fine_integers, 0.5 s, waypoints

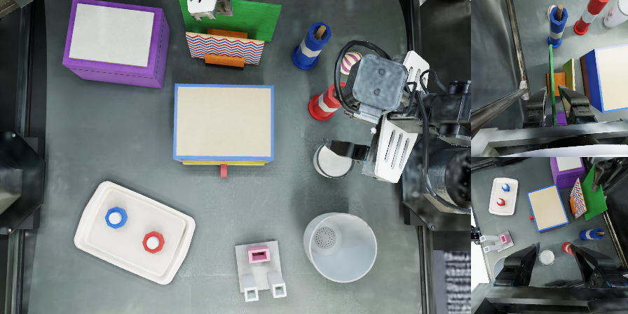R 89 -160 244, 16 50 -85, 95 -30 1, 62. L 323 -8 136, -6 -42 -91, -99 11 1, 25. Camera -5 -1 700, 8 -3 -100, 0 -100 3
8926,-16021,24385,-22112,-16280,-6388,6220,32297,-757,13578,18576,-20729,3976,2531

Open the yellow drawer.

8926,-16022,24361,-22128,-16266,-6381,6220,28242,4139,27022,17535,-22110,5750,2618
